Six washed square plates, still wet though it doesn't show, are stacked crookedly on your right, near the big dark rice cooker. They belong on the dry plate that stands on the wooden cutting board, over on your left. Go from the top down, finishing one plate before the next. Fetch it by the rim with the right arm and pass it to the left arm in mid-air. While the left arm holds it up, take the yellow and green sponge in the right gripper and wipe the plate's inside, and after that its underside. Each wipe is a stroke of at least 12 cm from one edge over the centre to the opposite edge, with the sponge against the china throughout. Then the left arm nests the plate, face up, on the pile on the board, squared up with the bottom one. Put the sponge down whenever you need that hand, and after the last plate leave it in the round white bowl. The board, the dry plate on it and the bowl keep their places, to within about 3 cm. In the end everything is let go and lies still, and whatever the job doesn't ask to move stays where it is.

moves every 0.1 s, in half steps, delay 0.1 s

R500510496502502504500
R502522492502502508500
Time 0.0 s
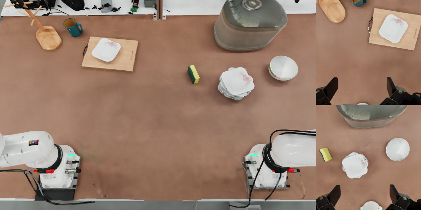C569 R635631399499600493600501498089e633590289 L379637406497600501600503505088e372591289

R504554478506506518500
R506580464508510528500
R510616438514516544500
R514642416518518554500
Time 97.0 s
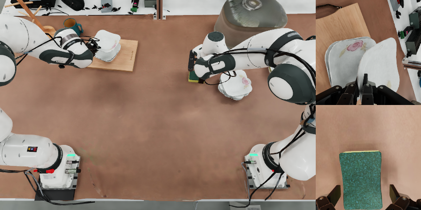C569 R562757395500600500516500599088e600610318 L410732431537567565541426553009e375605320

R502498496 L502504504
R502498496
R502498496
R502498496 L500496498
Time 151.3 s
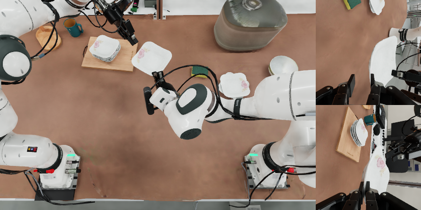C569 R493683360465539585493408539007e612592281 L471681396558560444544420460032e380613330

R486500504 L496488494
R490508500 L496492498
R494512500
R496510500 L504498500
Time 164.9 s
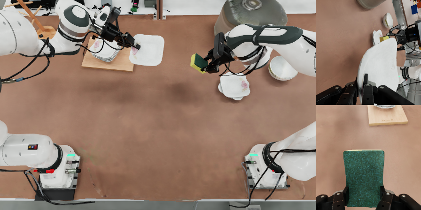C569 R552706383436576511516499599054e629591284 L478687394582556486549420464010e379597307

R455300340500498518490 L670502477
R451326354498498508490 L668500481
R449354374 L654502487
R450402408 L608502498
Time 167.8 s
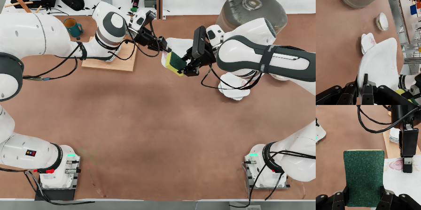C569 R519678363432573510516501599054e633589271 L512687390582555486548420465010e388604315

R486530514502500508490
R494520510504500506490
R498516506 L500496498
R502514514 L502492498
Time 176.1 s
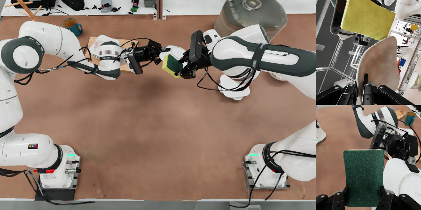C569 R518681363429570511516500599054e631589273 L512685390592463485530588464010e378632344

R522510588 L500498496524490494490
R520512594 L500496496528490494490
R516516602 L500498496528490494490
R514520610498498494490 L500498496524490494490
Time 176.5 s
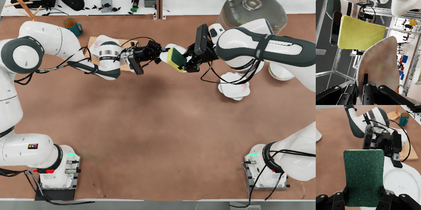C569 R523680372428569512517500598054e630589276 L512685390592463486532591475010e378631344

R509526618500496494490 L500498496522492494490
R509532624500496492490 L500498494520492494490
R509534626500496492490 L500498494518494496490
R509534628500496492490 L500498494516494496490
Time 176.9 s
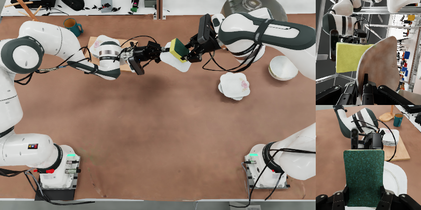C569 R525680384428568513518501598054e627590282 L512685390592464486534593483010e378631344

R507526628500496492490 L500498494522492494490
R505520626500494492490 L502498494528490494490
R499518620500494492490 L502498494534488492490
R494520614500494492490 L502498494538486492490
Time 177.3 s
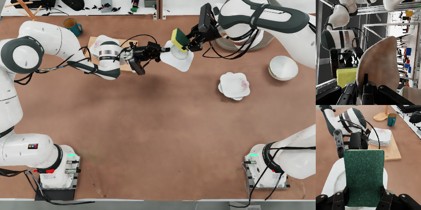C569 R527680398428568513518501598054e622592291 L512685390592464486536593494010e378631344

R488526608500496492490 L500498494538486492490
R486532604498496492490 L500498494536488492490
R488526598498496492490 L500500494530488492490
R492518596498496490490 L502498492528490492490
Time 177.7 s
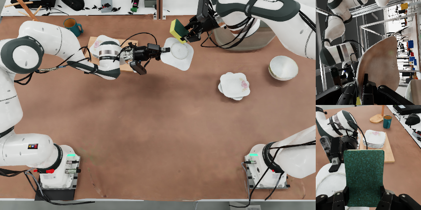C569 R525680411428568512517500599054e618595300 L512685391592464486538592513010e378631344

R500502586498498490490 L502498492520494494490
R506488576496498492490 L502498492514496494490
R524494558496500492490 L492498496516498500490
R540508544496500492490 L484498500524498504490
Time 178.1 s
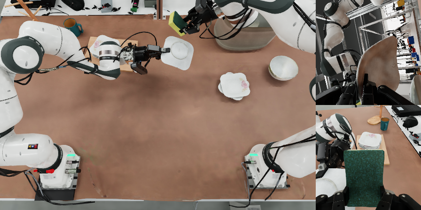C569 R525676419427568512516499599054e616597305 L512685390592464486538590520010e378631343

R580526532494500488490 L462502510546496518490
R614536524494500486490 L444502518566494532490
R634564501494500476490 L418504530592492548490
R642588473494498468490 L398504536610492558490
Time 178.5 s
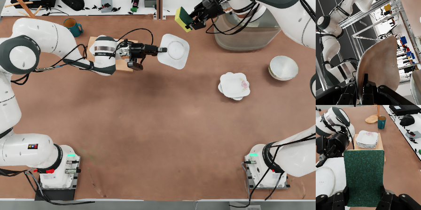C569 R537676424429570512517500599054e618597305 L505687393596482479526585545010e377623338

R618632427490498452490 L384504535622502563490
R592664390488496440490 L376508531624510565490
R571686372488500430490 L376514531624524563490
R555694366490500424490 L378524533622536563490
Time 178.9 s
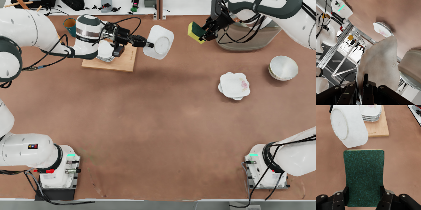C569 R553697412449586506515502599054e619595302 L487688401593530479505546589010e376608324

R547694366490502424490 L376532539622542555490
R547692372492502426490 L372538547622546545490
R542682398494502438490 L356548553624542535490
R538680426496500448490 L344556555622538529490
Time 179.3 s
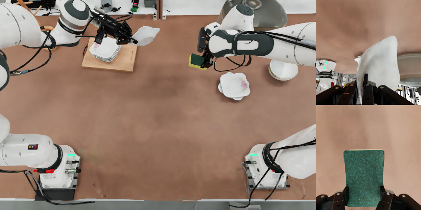C569 R558725389484599500516502599054e615596301 L466691410577564493520487597010e376600313

R528630468500500466490 L380548531590528520490
R520620496502500476490 L372550531586522524490
R514578514504500486490 L414532520560514516490
R512584516504500488490 L406534530566512516490
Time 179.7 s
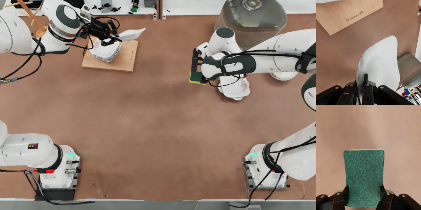C569 R561742382496600498516502599054e610599305 L446699418568571517535448578010e375596306

R508562516504500490490 L420526524556510514490
R506566516504500490490 L386544542562498522490
R504570516504500492490 L368554549562488528490
R500558516504500492490 L388550538548486526490
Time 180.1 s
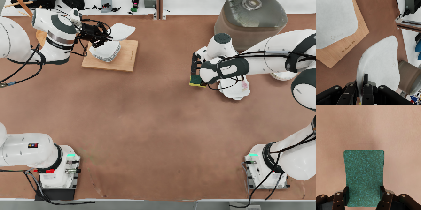C569 R562749382497600499516502599054e607602309 L429704425560569541542430558010e374595304

R500552516502500494490 L398568532532480522490
R498542516502500494490 L408582538522472516490
R498532518502500494490 L438574532514478512490
R496526518 L460586532506484508490
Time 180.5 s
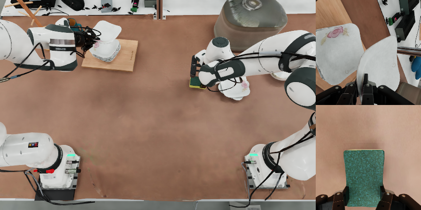C569 R562753382498600498516502599054e605603311 L414711428547568557543426552010e373596306

R496524520 L476588536504486502490
R496522520504500496535 L486580534504490500490
R496522520504500496535 L496570530
R498524518502500496535 L508550526
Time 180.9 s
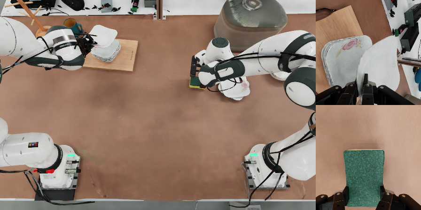C569 R562753382498600499516501599061e604604311 L407722429540567562540426554010e372600313

R498522516502500494527 L516530522
R500518514500500496515 L518518518
R500510510 L516512514
R502502506 L514512514
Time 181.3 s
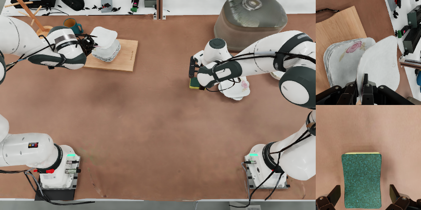C569 R562756384500600499516501599088e603606313 L407724431540567562540426555010e372602316

R502496502 L512514512
R502492498 L512514512
R500494496 L508514510
R500494494 L504510506
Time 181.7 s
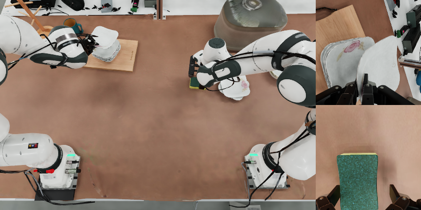C569 R562757385500600500516500599088e603607314 L409725432540567562540426554010e372602317

R502494494 L500504504
R502494494
R504494494 L498496498
R504494494 L500494496
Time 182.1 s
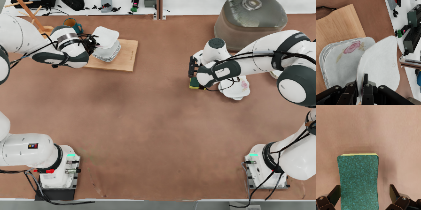C569 R562757385500600500516500599088e603606314 L409727433540567562540426554010e373603319

R504494494 L500496496
R504494494 L500496496
R504494494 L500496496
R504496494 L500496496
R504498494 L500496496
R504500494 L500496496
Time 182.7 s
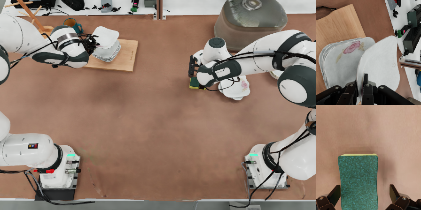C569 R561756385500600500516500599088e603606314 L409726433540567562540426554010e373603319

R504500496 L500496496
L500496496
L500496496
L500496496
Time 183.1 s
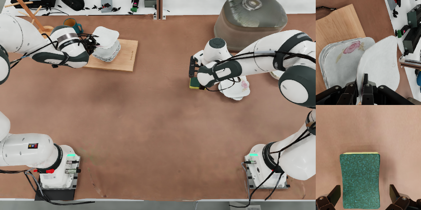C569 R562756384500600499516501599088e603606314 L409726433540567562540426554010e373603319

L500496496
L500498494
L500500494
L500500494
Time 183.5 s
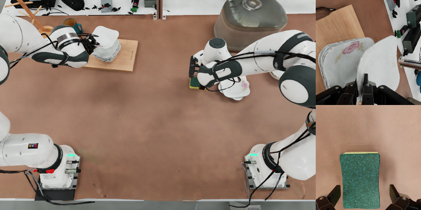C569 R562756384500600499516501599088e603606314 L409726432540567563540426554010e373603318

hold
hold
hold
hold
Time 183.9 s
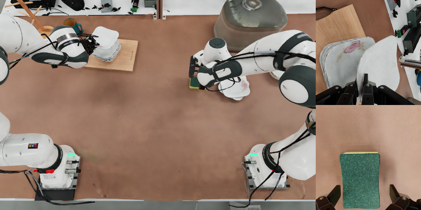C569 R562756384500600499516501599088e604605313 L409726432540567562540426554010e373603318

hold
R500492502 L502508500
R500482502 L502516500498502500490
R506460498500504502500 L502532500498506500490
R514440496498508504500 L502550500498510500490
R540418484490522514500 L504558502498510500490
R564402472484536524500 L502564506498510500490
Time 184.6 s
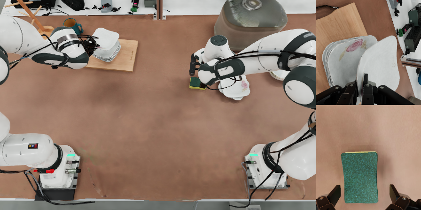C569 R564749385499600498519502598088e608602310 L410729430541568561541426554010e373603319

R596398456474556542500 L500556510498508500490
R618396445468566554500 L498544514
R638400439464576562460 L500532518
R646404437464584564460 L502522520
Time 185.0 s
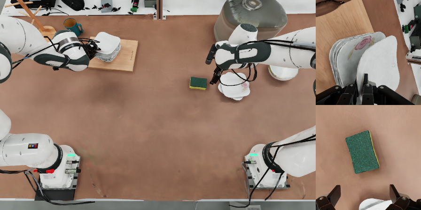C569 R581735379475596486548525584087e621595301 L409734429542569559543428554010e372605321

R644414439464588566460 L504514524502502498514
R640422443466590568460 L504510526502502498508
R634452451468590568464 L500508520502502498508
R632478459468590566474 L496506512
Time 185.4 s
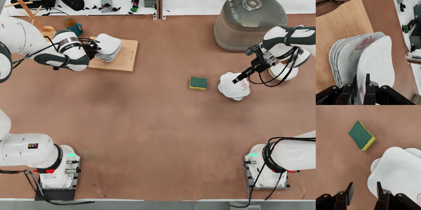C569 R606724368440578486566559545031e635591291 L409733429542568560543427553019e372605321

R632520467468590564489 L486502498
R634554473468590562500 L476494488
R630586485470584556500 L466482474
R626612491470578550500 L460472462
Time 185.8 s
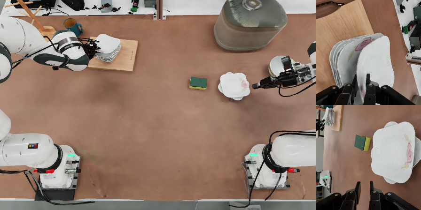C569 R626724358415552508553585502020e643593295 L408733429541569560543427554018e372604319

R598622504474564538500 L458452456
R572624516478550528500 L460434452
R538608530488530516500 L470418456
R512590538494516508500 L478410460
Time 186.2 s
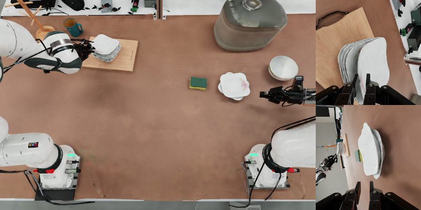C569 R636737355411537528531592476020e651602314 L401724424541568561543427553018e371599311

R500568542500508500500 L488424466
R498550542504504496500 L492442472
R506534536506504494500 L496474478496504498500
R514526532508506494500 L498496486496504498500
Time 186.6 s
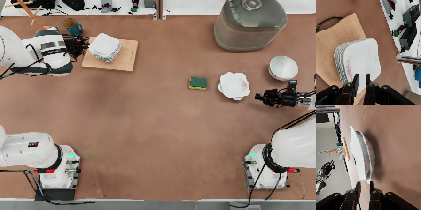C569 R633743356411536527528592473020e652608322 L400713421541567562543426552018e372594300

R518524528508506494500 L500510490496504498500
R518526526508506494500 L500514496494504498500
R518526526506506494500 L500514498496504498500
R518526526506506494500 L500512500496504498500
